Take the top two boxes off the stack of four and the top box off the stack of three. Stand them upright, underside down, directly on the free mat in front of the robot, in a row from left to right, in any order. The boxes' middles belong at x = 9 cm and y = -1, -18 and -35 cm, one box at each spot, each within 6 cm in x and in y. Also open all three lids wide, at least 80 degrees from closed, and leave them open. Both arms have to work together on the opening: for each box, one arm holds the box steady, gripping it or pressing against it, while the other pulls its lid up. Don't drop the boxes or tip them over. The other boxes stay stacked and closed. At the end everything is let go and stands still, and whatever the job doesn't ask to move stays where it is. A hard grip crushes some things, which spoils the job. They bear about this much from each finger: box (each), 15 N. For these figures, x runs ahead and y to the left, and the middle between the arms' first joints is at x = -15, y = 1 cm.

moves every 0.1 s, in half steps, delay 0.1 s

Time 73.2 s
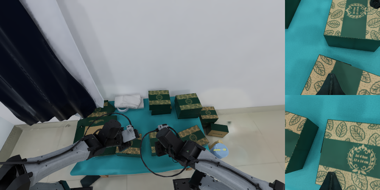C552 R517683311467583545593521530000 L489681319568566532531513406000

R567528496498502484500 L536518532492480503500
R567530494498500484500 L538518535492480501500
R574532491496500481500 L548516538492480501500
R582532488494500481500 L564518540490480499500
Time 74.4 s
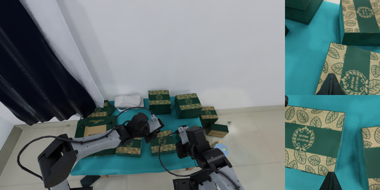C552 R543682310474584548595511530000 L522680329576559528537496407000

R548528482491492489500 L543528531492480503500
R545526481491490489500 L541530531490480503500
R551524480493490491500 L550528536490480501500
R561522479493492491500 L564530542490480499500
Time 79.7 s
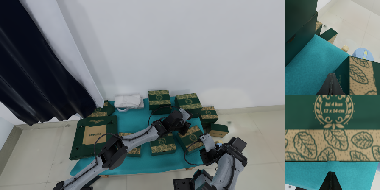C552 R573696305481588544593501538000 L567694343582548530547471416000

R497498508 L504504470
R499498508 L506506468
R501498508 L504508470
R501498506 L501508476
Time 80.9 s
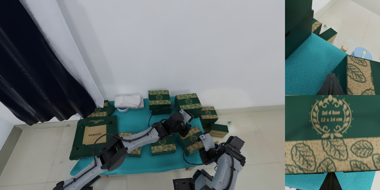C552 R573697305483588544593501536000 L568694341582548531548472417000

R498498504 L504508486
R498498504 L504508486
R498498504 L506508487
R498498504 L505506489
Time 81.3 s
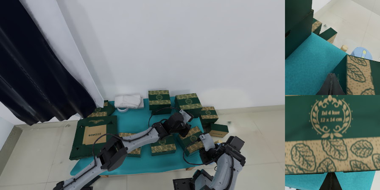C552 R573697305483588543593501536000 L568694341582548531548472417000

R498498504 L503506488
R498498504 L505506489
R498498504 L503506488
R498498504 L503506488
R498498504 L503506488
R498498504 L503506490
R498498502 L503506490
R498498502 L503506490
R498498504 L503506490
R498498502 L503506490
L503506490
L503506490
R498496504 L503506490
R498494504 L503506490
R498490504 L503506490
R498486504 L503506490
R497478506504500502500 L503506490
R497470508 L503506490
R499466508506500503500 L503506490
R501464510508500501500 L503506492
R503468510508500501500 L503506492
R503472510506500499500 L503506492
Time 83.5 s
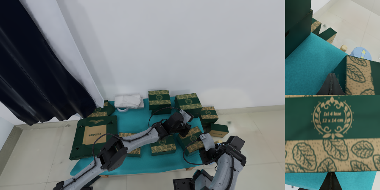C552 R572695305481588544593502536000 L568694341582548531548472417000

R505474511506500499500 L503508492
R505476509 L503508492
R505476509 L503508492
R505476509 L503508492
R505482509 L503508492
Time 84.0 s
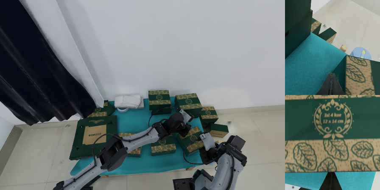C552 R572693305481588544593502536000 L568694341582548531548472417000

R505488507 L503508492
R505492505 L503508490
R508494503 L503508490
R508496503 L503508488
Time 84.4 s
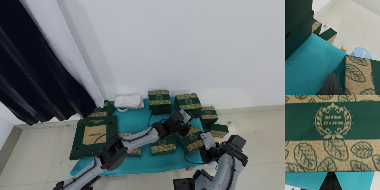C552 R572692306480587546593502536000 L567694341582548531548472417000

R508498501 L503508490
R506500499 L503510488
R506502499 L503510488
R506502499 L503510490
R506502499 L503508490
R504502498 L503508490
R504502498 L503510490
R504502498 L503510490
R504502498 L503510490
R504502498 L503510490
R504502498 L503510490
R502502498 L503510490
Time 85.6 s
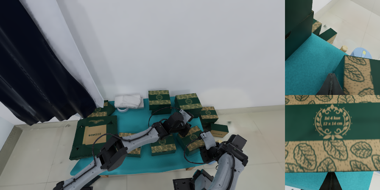C552 R572692307481586546593501536000 L567694341582548531548472417000

L503510490
L503508490
R500494500504500502500 L503510490
R500484502508500503500 L503510492
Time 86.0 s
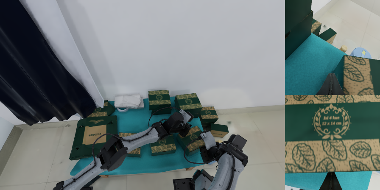C552 R572692306481587546593501536000 L568693341582548531548472417000

R495466507517498508500 L503510492
R488452513527496513500 L500510496
R479442522534494516500 L498510500
R472440529536492518500 L498510504
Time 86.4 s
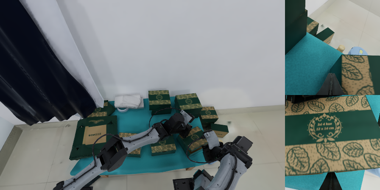C552 R574685308481581555594499533000 L568693339583548529546471416000

R468442532532492518500 L497512506
R466444536526494517500 L498512504
R468460528516496516500 L498512504
R469472521506498517500 L495514505
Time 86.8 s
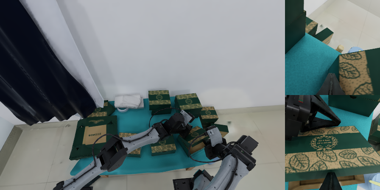C552 R573676314479572566594495535000 L569692338584547528545470416000

R473486511502498516500 L495518509502496504500
R475492507500498514500 L495520509504496504500
R475498503500498514500 L495522509503496506500
R476498501501496512500 L495522509503496506500
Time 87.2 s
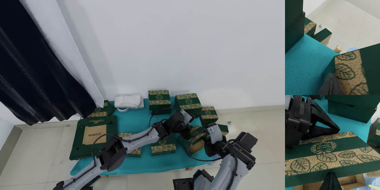C552 R572675315479571567594496534000 L569692339584547527545469416000

R476500501501496512500 L495520507503496506500
R478500501501494512500 L497520508505496505500
R478500499501494510500 L497518510505496505500
R480500500501494510500 L495522507503496506500
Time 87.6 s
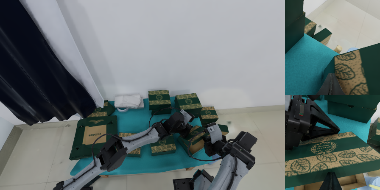C552 R572674315479571567594497533000 L569692339584547527545469416000

R480500500503496510500 L495522507503496506500
R480500500501496510500 L495522507505496507500
R480502500501496510500 L495520507505496505500
R480502500501496510500 L495522507505496507500
R482502500501496510500 L495522507505496507500
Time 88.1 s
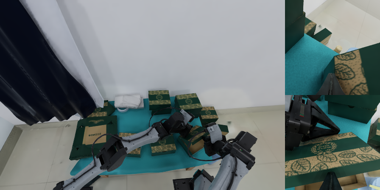C552 R572674315479571567594497533000 L569692339584547527545469416000

R482504498501494510500 L495522507505496507500
R482504498501494510500 L497522508505496507500
R482502500501494508500 L495522507505496507500
R482502500503494508500 L497522508505496507500
R482502498501494508500 L495522507505496507500
R482502498501494508500 L497522508505496507500
R486500498501494508500 L490522513505490507500
R488498497501494508500 L486522518505486507500
R495492493503494508500 L475522527503478506500
R505490491503494506500 L468522536503470506500
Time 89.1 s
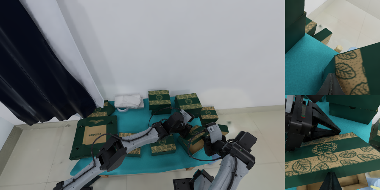C552 R571673315476570567594500534000 L568692338584547528546468417000

R514490486502484502500 L467512538505468507500
R518490480502476496500 L467502544507470507500
R520500480503474490500 L467490544507474505500
R525514477500478484500 L463464558508474501500
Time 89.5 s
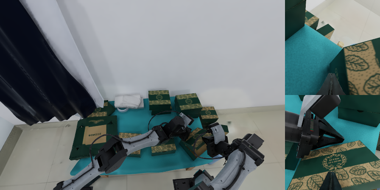C552 R571670313465567566591507542000 L567698332580553528549468419000

R523522475496482483500 L462432580513472495500
R523524475494486483500 L461408592515470490500
R519522478492490485500 L464400597518470488500
R514520480491494489500 L468398599518470486500
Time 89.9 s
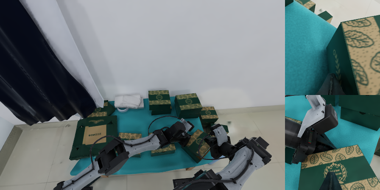C552 R573671312462566565587502549000 L566702328579556526549469419000

R512518481489498491500 L470402601518470486500
R512520481489500493500 L470408601518470488500
R515524478487502492500 L466404599518470488500
R517528476485502492500 L464398597518470488500
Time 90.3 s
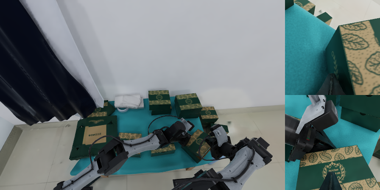C552 R573671312463566565587500550000 L566700329579555527549469419000

R515532476485500494500 L464404584516472488500
R513532475485500494500 L467422577513474491500
R511530477484500496500 L469442573511476493500
R507526479484500496500 L471452575511476493500
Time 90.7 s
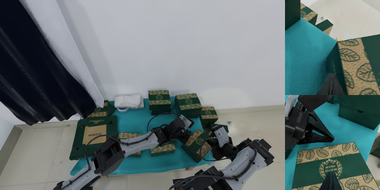C552 R575672311464567565587499550000 L565693331580553529550469419000

R505526478484500496500 L471452573511476493500
R505524478484500496500 L473450573513478493500
R505524478484502496500 L473446575513478493500
R504522482486500496500 L478448566513480493500
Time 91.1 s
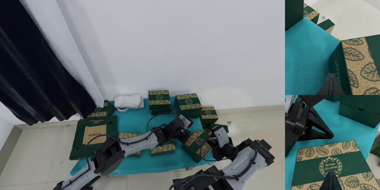C552 R575673310464569563587499550000 L563693334578553532553470421000

R502518486490500499500 L486458547509484493500
R499512492494500501500 L498474520506492497500
R496508496 L504490502
R496506498 L506496499
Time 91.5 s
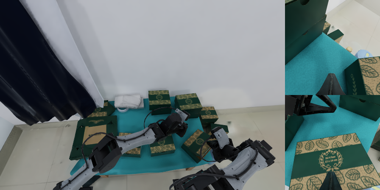C552 R576675309466572560587500550000 L560688340577550540558472424000

R496504498 L506496497
R496504500 L504498496
L502504496
L502506496
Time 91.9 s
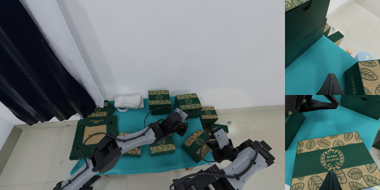C552 R576675308465572560587501550000 L561686341577549541558472424000

L500506498
L500508498
L500508498
L500508498
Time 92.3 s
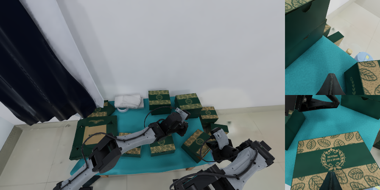C552 R575675308465572560587501550000 L561686341577549541558472424000

L500508498
L500508498
R507502491496498498500 L500508498
R514504480493498495500 L500508500
R531512459483494488500 L498508500
R547516445476490479500 L500508500
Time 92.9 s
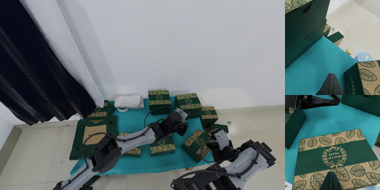C552 R576677306463573557587505549000 L561686341577549541558472424000

R547528443473486471500 L500508500
R540538448473484469500 L500508500
R525552457473486473500 L500508500
R513564461474488479500 L500508500
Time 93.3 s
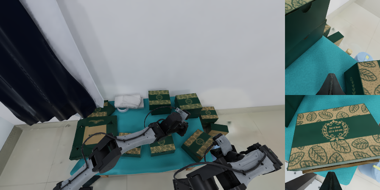C552 R581683299469583547585502553000 L561686341577549541558472424000

R500570468479492487500 L500508500
R497566477485494490500 L500506500
R494560485491496493500 L500506500
R493558491493496495500 L500508500
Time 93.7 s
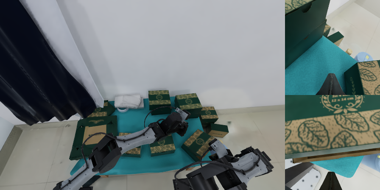C552 R581694295472587540584502555000 L561686341577549541558472424000

R490544499494496497500 L500506500
R485530504 L500506500
R483516510 L500506500
R482508516 L500506500
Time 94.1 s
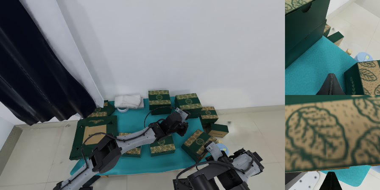C552 R578700296471588539582502558000 L561686341577549541558472424000

R484502518496504498500 L500506500
R484498520496506498500 L500506500
R483498522498508498500
R483498522498508500500
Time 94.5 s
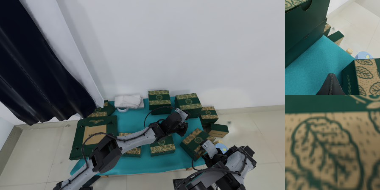C552 R575701299472588538581501559000 L561687341577549541558472424000

R483498522498508500500
R483498522498508500500
R488496519498508500500
R490496513498508500500
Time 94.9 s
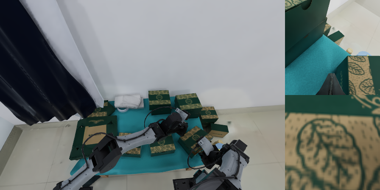C552 R571701303472588537581501559000 L561687341577549541558472424000

R506486501498512500500
R519474492500514500500
R533458496502522498500
R547438510509526493500
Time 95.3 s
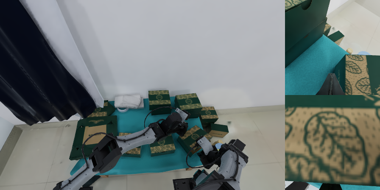C552 R571700301470588536585507552000 L561687341577549541558472424000

R548434520511524491500
R540442519511522493500
R528458517509514495500
R520468514507510495500
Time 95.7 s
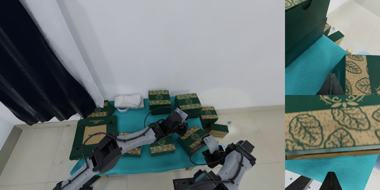C552 R575694302476588541590504544000 L561687341577549541558472424000

R517474512507506495500
R517476512507506495500
R517476512507504495500
R517476512507504495500
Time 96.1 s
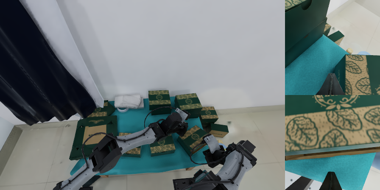C552 R576693302477588542590504543000 L561687341577549541558472424000

R511480509505504495500
R505488505
R504494502
hold
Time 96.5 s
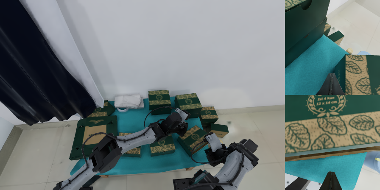C552 R578690303480587544591500541000 L561687341577549541558472424000

hold
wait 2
L484496486498498498500
L469494474
L443490457492496497500
